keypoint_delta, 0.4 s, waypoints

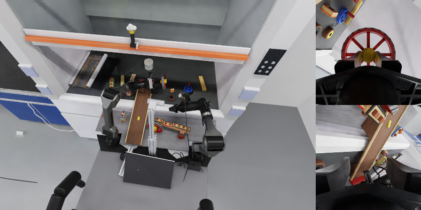R 111 957 649, -71 64 30, -69 -54 -49, 57. L 26 948 885, 96 8 28, -10 -81 58, 28. Camera 1108, 1 82 58, 100 -1 0

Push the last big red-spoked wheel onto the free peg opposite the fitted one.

R492525486515506509517537470 L500500500502513491498487509
